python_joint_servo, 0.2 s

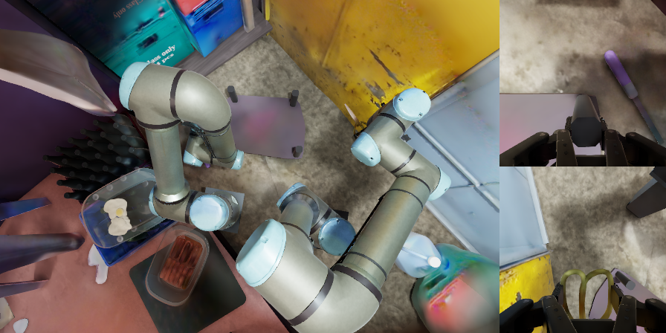R joints 58 -107 131 -115 -90 -70, 352 -269 462, 1 0 -100, -61 79 0, 60. L joints 86 -49 150 -192 -91 -5, 308 316 150, 0 0 -100, -3 100 0, 33. Camera 86 10 1391, 10 10 -99, 17 -98 -9
right.servo_j([1.008, -1.875, 2.295, -2.008, -1.571, -1.215])
right.gripper.move(0.060)
left.servo_j([1.504, -0.849, 2.619, -3.348, -1.581, -0.086])
left.gripper.move(0.033)

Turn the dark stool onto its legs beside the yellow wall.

right.gripper.move(0.051)
left.servo_j([1.492, -0.833, 2.656, -3.396, -1.581, -0.113])
left.gripper.move(0.000)
